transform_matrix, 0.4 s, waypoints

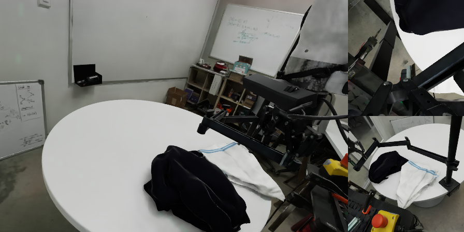R 332 22 235, -11 -12 -99, 76 -65 -1, 62. Camera 379 456 408, 44 -80 -40, -78 -56 27
matrix: 0.643 0.757 -0.114 0.332 0.747 -0.653 -0.121 0.022 -0.166 -0.007 -0.986 0.235; gripper: 0.062

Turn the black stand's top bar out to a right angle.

matrix: 0.650 0.751 -0.116 0.333 0.740 -0.661 -0.128 0.022 -0.172 -0.003 -0.985 0.234; gripper: 0.061
